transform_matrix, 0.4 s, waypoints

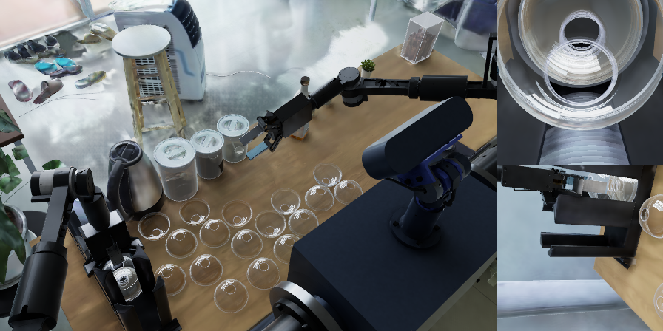R 500 -87 304, 12 94 -32, 15 -34 -93, 83. L 505 319 118, 1 3 -100, 7 100 3, 75. Camera -120 393 1114, 53 -42 -74, -62 -79 0
right matrix: 0.982 0.146 0.116 0.500 -0.061 -0.338 0.939 -0.087 0.177 -0.930 -0.323 0.304; gripper: 0.083
left matrix: -0.998 0.066 0.007 0.505 0.066 0.997 0.025 0.319 -0.005 0.026 -1.000 0.118; gripper: 0.075

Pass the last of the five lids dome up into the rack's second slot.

right matrix: 0.982 0.146 0.116 0.501 -0.061 -0.338 0.939 -0.087 0.177 -0.930 -0.323 0.304; gripper: 0.084
left matrix: -0.998 0.065 0.009 0.505 0.065 0.998 0.021 0.319 -0.008 0.022 -1.000 0.104
